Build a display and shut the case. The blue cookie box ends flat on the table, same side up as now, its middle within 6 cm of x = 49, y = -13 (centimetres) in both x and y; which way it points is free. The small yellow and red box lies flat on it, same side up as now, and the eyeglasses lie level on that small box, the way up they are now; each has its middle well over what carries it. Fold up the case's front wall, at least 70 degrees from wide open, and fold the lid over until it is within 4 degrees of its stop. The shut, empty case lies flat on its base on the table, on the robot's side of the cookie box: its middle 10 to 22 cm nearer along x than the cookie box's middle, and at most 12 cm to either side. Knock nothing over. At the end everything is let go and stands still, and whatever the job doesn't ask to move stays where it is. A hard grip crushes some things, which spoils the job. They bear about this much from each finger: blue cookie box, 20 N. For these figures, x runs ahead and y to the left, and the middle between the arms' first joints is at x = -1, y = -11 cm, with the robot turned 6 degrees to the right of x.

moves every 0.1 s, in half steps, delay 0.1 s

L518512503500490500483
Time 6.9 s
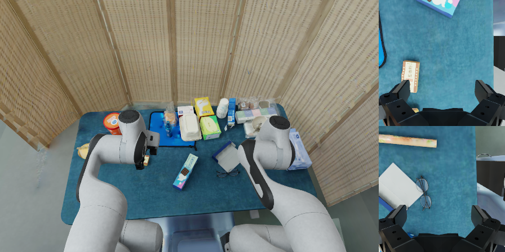C557 R580735349500600498495498400085e574648232 L454734353500600498496498400085e449648236

L533524509500482500483
L557540513500468500485
L577558516498460500500
L573562514496464500500
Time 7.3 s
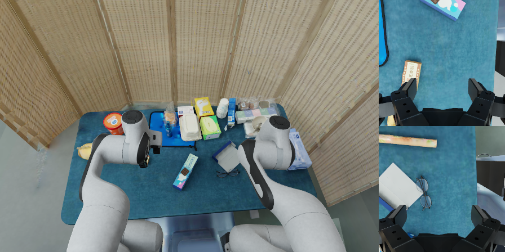C557 R580735349500600498495498400085e574648232 L460736355499600500507500400068e450647237

L575570514496462498500
L577572516496458498500
L569564514496462498500
L573566512496460498500
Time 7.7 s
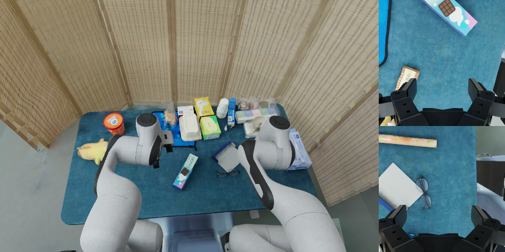C557 R580735349500600498495498400085e574648232 L470743357499600500525501403068e453645243

L577568514496458498500
L571560514496462496500
L575564514496460496500
L577566516496458496500
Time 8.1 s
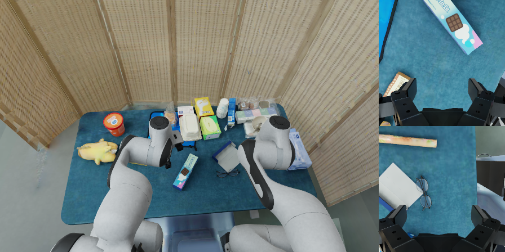C557 R580735349500600498495498400085e574648232 L479750359499600501542501409068e455643250

L571560516496460498500
L577562516496460498500
L581562521494458496500
L575554520494460496500
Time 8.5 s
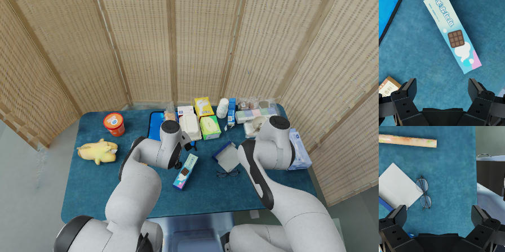C557 R580735349500600498495498400085e574648232 L489758360498600502558502419068e458641258

L572562522494458496500
L572570524494454496500
L559564521494462496500
L549568518494464498500
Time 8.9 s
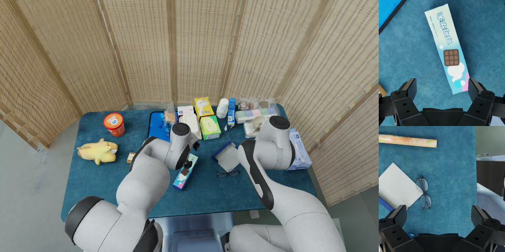C557 R580735349500600498495498400085e574648232 L499765362500600502573501432068e460641268

L535568517496468498500
L525564516496470500500
L521560514496476500500
L515546511496482502500
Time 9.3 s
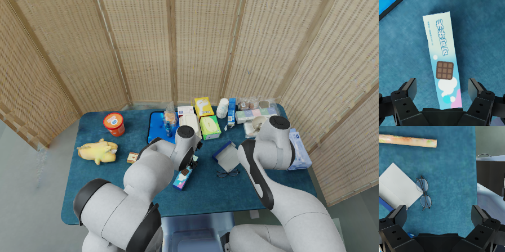C557 R580735349500600498495498400085e574648232 L503773363501600501582500443068e461641277

L513540511498486502500
L509534511498486500500
L507534509498488500500
L505534508498488500500
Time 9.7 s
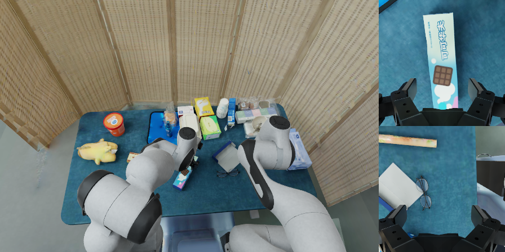C557 R580735349500600498495498400085e574648232 L504776364501600500585500448068e461641282

L505534506498490502500
L506536504498490502500
L506532504498490500500
L506526504498494500500
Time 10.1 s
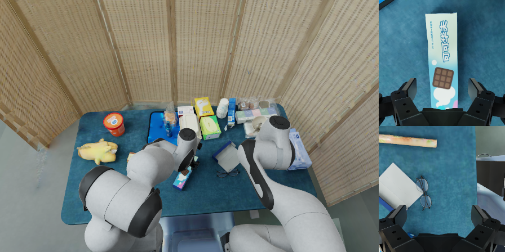C557 R580735349500600498495498400085e574648232 L504779364500600501588500452068e461642285

L506520504
L504516504
L504514504
L504514504
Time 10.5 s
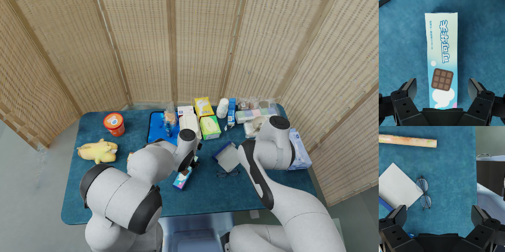C557 R580735349500600498495498400085e574648232 L504780364500600500588500452068e461642287

L504514504
L504510504
L504506502
hold
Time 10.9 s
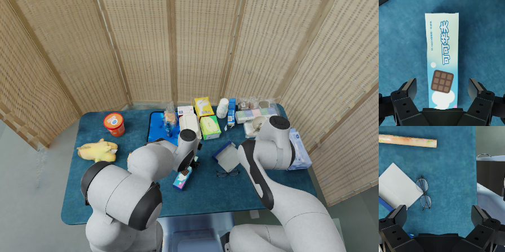C557 R580735349500600498495498400085e574648232 L505782365500600500588500453068e461642289

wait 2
L498496498
L498498498
L496498498
L496498498
L496498498
L496498498
L496498498
L498520500
L498540502500498500500
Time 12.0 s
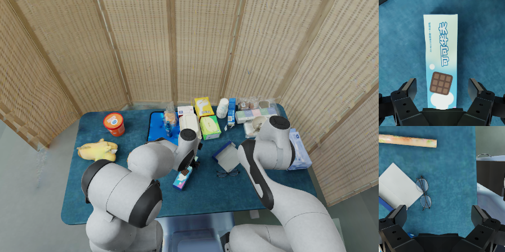C557 R580735349500600498495498400085e574648232 L505782365500600500588500453068e460643291

L498546500
L500558498
L498560498
L498556500
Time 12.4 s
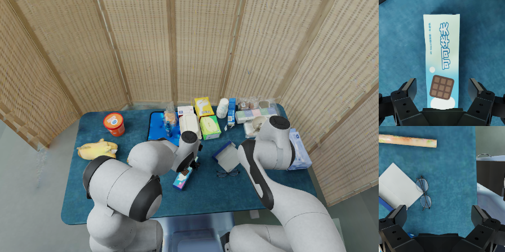C557 R580735349500600498495498400085e574648232 L505787365499600501588501453068e460644295

L498544500
L500536500
L500532500
L502530502
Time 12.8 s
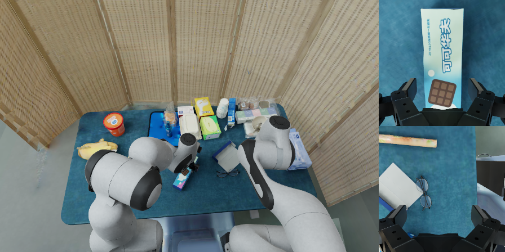C557 R580735349500600498495498400085e574648232 L505792365500600500589500454068e459646301

L502530502
L504532500
L504528500
L504524500
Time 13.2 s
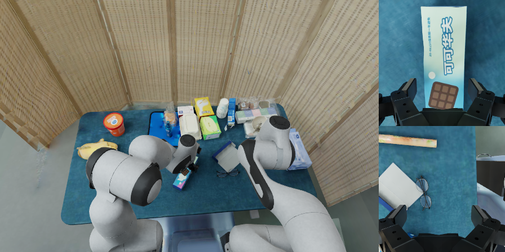C557 R580735349500600498495498400085e574648232 L504794365500600500589500454068e459646303

L504518502
L504514502
L504510504
L504510504
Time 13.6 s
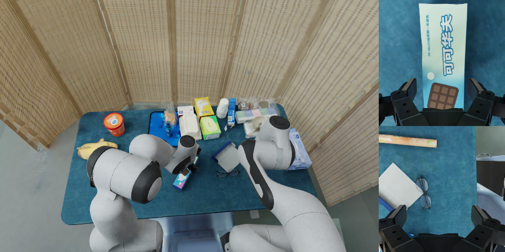C557 R580735349500600498495498400085e574648232 L504795365500600500589500454068e459647304

L504510504
L506508502
L504506502
L504502502
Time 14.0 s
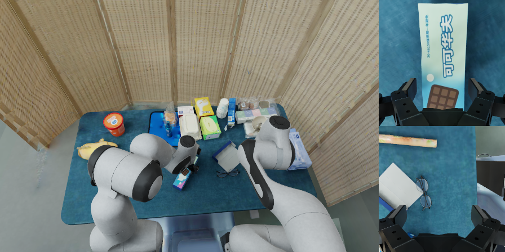C557 R580735349500600498495498400085e574648232 L505797365500600499589499454068e459647305

hold
hold
hold
hold
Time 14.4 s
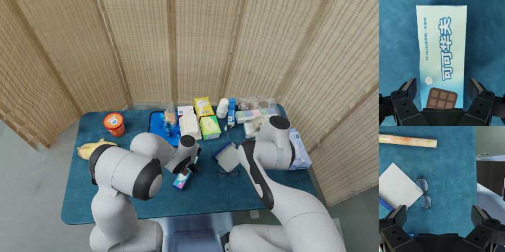C557 R580735349500600498495498400085e574648232 L505797365501600499589499454068e459648306

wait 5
L498498500502500502485
L498498500502500502485
L498498498500498500486
hold
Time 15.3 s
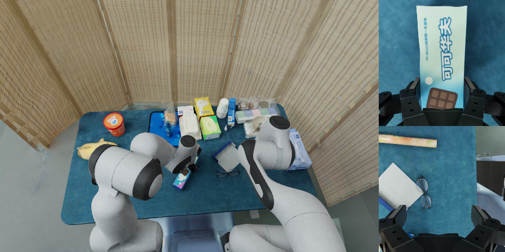C557 R580735349500600498495498400085e574648232 L505797365500600500589500454053e459648306

hold
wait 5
L498482502
L498466504
L497452508
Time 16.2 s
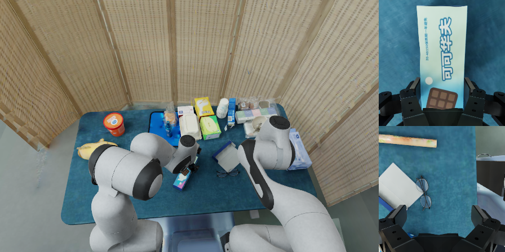C557 R580735349500600498495498400085e574648232 L505797365501600499590498457053e459647305

L495442510502506502500
L495450508502508504500
L496464506502508504500
L498480502500506502500
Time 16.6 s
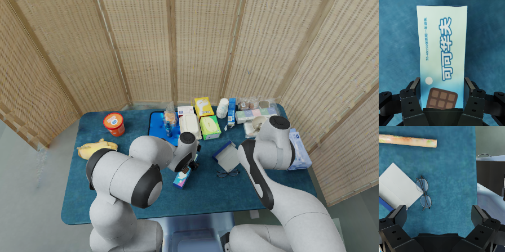C557 R580735349500600498495498400085e574648232 L505790367500600500590500457053e460646300

L500490500500506500500
L500494498498506500500
L500496498498506500500
L498496498
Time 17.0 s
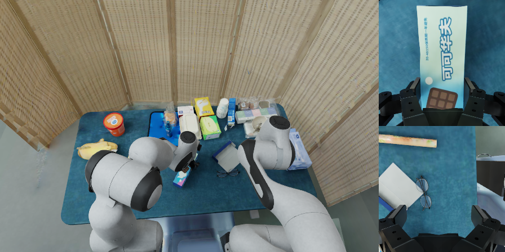C557 R580735349500600498495498400085e574648232 L505790366500600500590499456053e460645299

L498494502
L500494502
L500496502
L502496502
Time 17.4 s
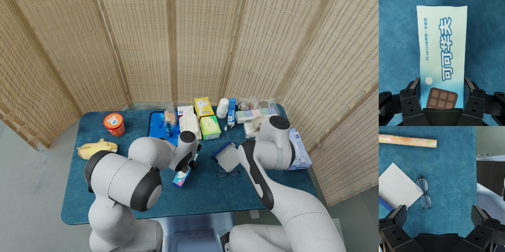C557 R580735349500600498495498400085e574648232 L505789366500600499589499454053e459645299

hold
hold
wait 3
L502502506500508500500
L503502512500518500500
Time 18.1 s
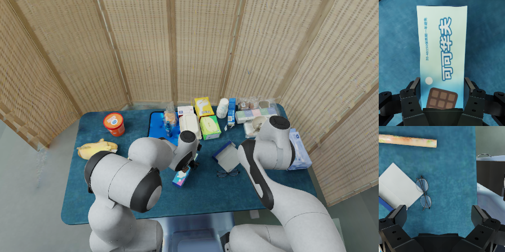C557 R580735349500600498495498400085e574648232 L505789367500600500589500454053e459645298

L502502522500532500500
L503504532500542500500
L503508540500548500500
L502512544500552500500
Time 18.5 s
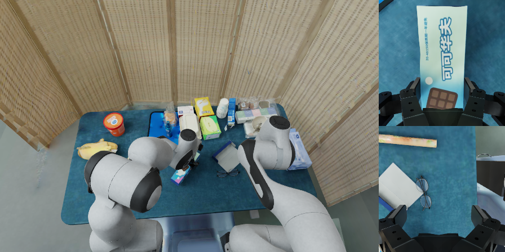C557 R580735349500600498495498400085e574648232 L505787369500600500579500439053e459645299

L502518546498554500500
L504524546498554500500
L506528547498554500500
L508528549498554500500
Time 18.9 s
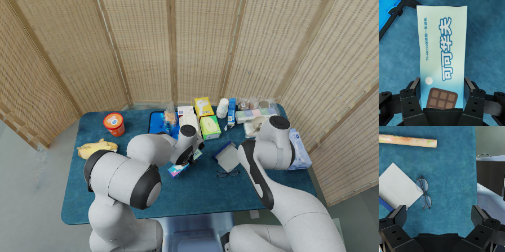C557 R580735349500600498495498400085e574648232 L505786375500600501561501420053e458646301

L508528549496556500500
L508528549496556500500
L508528549498556500500
L508530547498556500500
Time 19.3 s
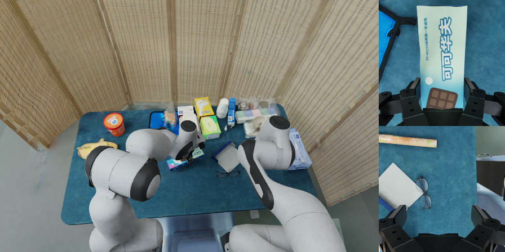C557 R580735349500600498495498400085e574648232 L505786380500600500537500407053e457648306

L509532541498554500500
L509534537498550500500
L507544533498536500500
L508550527498522500500
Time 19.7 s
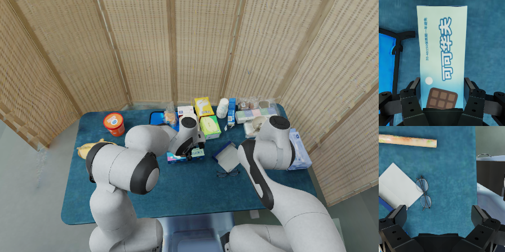C557 R580735349500600498495498400085e574648232 L506787385500600500514500401053e456650310

L506552523498512500500
L504552520498508500500
L500546520
L501546518
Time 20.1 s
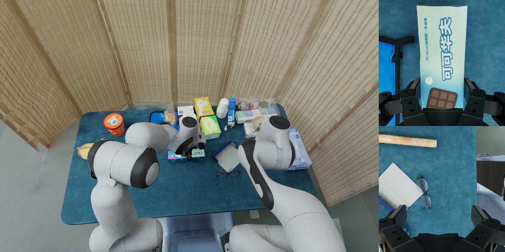C557 R580735349500600498495498400085e574648232 L506791386500600499510499400053e455652314

L501546516
L503546514
L505542514
L505538512
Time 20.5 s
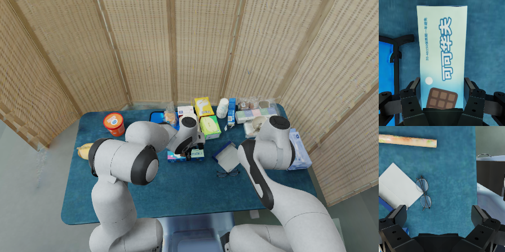C557 R580735349500600498495498400085e574648232 L506793386500600498509498400053e455653316

L507534513
L507530513
L505528512
L505528512
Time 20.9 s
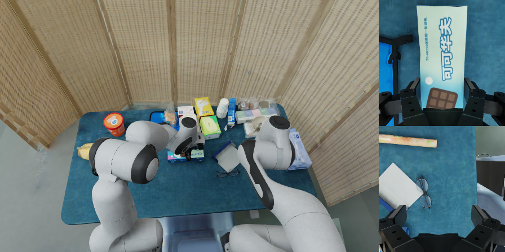C557 R580735349500600498495498400085e574648232 L506794387500600498508498400053e455654318

L505528510
L505522506
L506512504
L504502502
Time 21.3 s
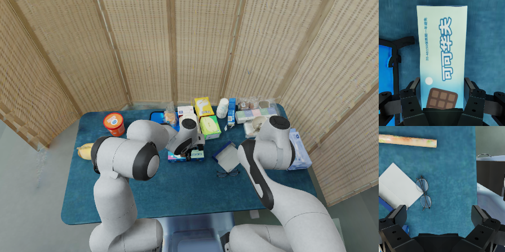C557 R580735349500600498495498400085e574648232 L506797388500600499508499400053e455656320

hold
hold
hold
hold
L500500498500498500521
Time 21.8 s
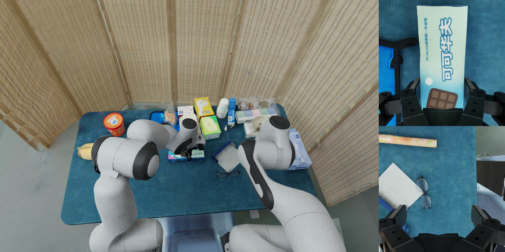C557 R580735349500600498495498400085e574648232 L506797388500600499508499400053e455656320

L500500498500498500521
L500500498500500500519
L498498500500500500507
L496496502
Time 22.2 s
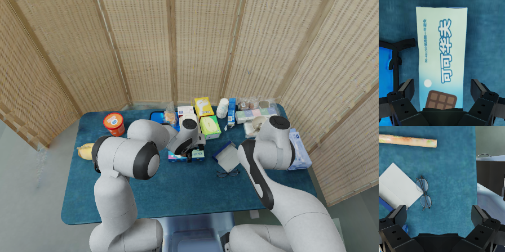C557 R580735349500600498495498400085e574648232 L507798388500600499509499400074e455656320

L496496502
L496496502
L496496500
L498496500
L498496500
L498496500
L494470500
L490444499
L460438495500504500500
L431440488500508500500
L407452480498512502500
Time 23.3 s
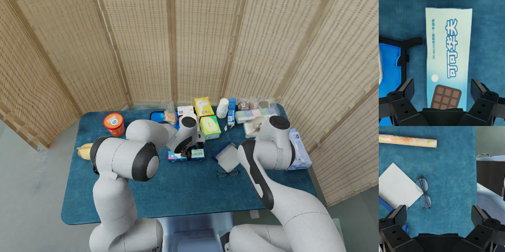C557 R580735349500600498495498400085e574648232 L505792391501600501508501400074e454654318

L392468469496512502500
L391480461496512502500
L393484457496512500500
L427486460496510500500
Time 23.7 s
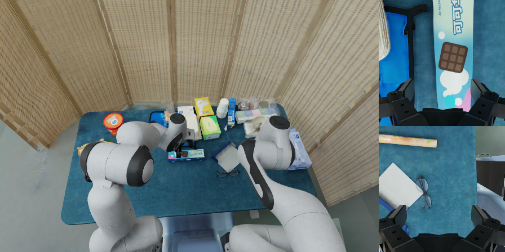C557 R580735349500600498495498400085e574648232 L489789391499600500503500400074e451650312

L429486464498510498500
L427486466498510498500
L416486467500512498500
L432486470500510498500
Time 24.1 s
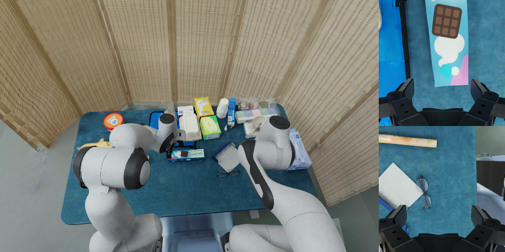C557 R580735349500600498495498400085e574648232 L478789389499600499498499400074e448648308

L426486470500510498500
L422486470500510498500
L410486471500512498500
L428488472500508500500
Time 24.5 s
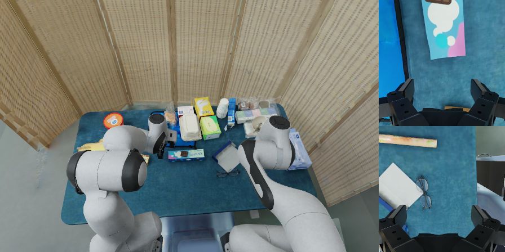C557 R580735349500600498495498400085e574648232 L466788389500600499493499400074e447647305

L422488472500508500500
L422488472500510500500
L412488471500512498500
L430488472500508498500
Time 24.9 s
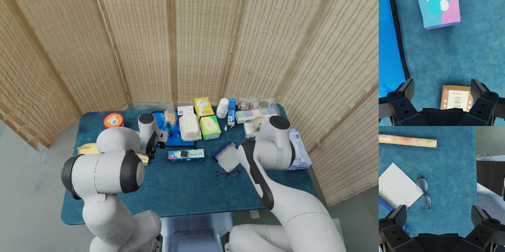C557 R580735349500600498495498400085e574648232 L455787388499600499489499401074e445646303

L430488472500508498500
L438490471500508498500
L440490471500508498500
L444490471500508498500
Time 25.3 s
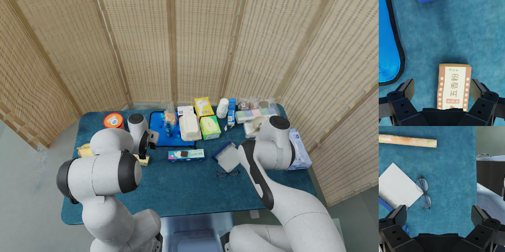C557 R580735349500600498495498400085e574648232 L443787387500600499485499401074e443646302

L454490474500506498500
L464490475
L474490476500504498500
L480490476
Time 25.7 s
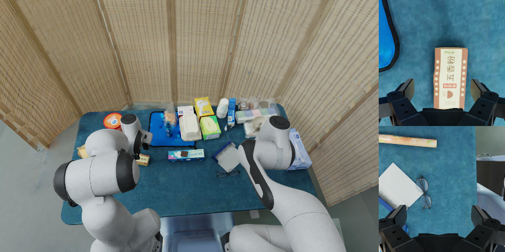C557 R580735349500600498495498400085e574648232 L437786387499600499483499401074e442646301

L482490476
L482490476500504498500
L480490476
L482492476
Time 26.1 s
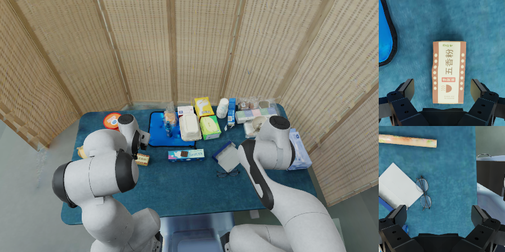C557 R580735349500600498495498400085e574648232 L434786387499600499482499402074e441645301

L488492477
L494492477
L498492478
L500492478
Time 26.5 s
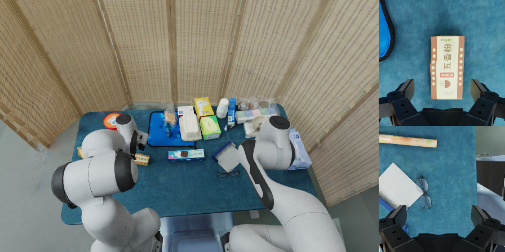C557 R580735349500600498495498400085e574648232 L433786386500600499482499402074e441645300

L500492480
L499494484
L501496490
L502498496
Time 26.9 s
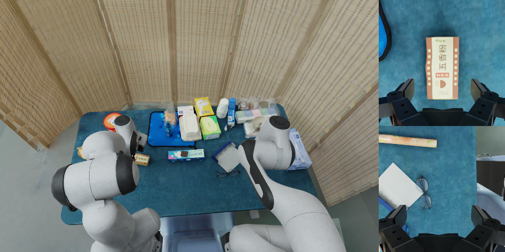C557 R580735349500600498495498400085e574648232 L432785384500600499481499402074e442645298

hold
L504502504
L504502504
L504502504
L504502504
L502502504
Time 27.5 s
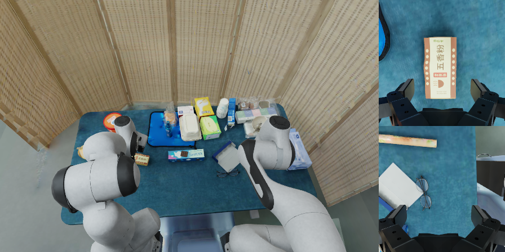C557 R580735349500600498495498400085e574648232 L433785383500600500481500402074e443644297

L502502504
L500502504
L500502504
L500524504
L500546506
L502564506
L500576506
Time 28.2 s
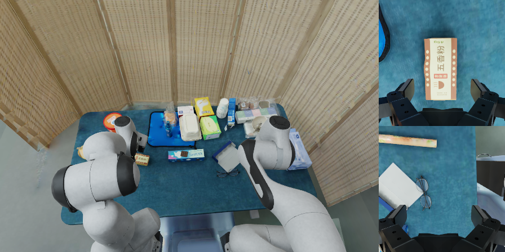C557 R580735349500600498495498400085e574648232 L433788383501600500480500402074e441645300

L498566504
L496562506
L497552508
L497544510
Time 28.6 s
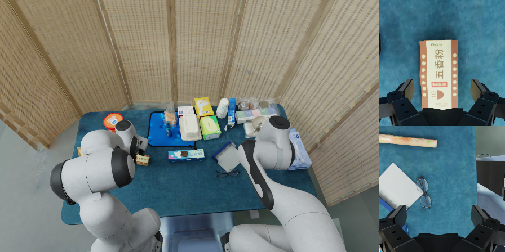C557 R580735349500600498495498400085e574648232 L433795382502600499480500402074e438648304

L499534512
L499532512
L497530514
L497532514
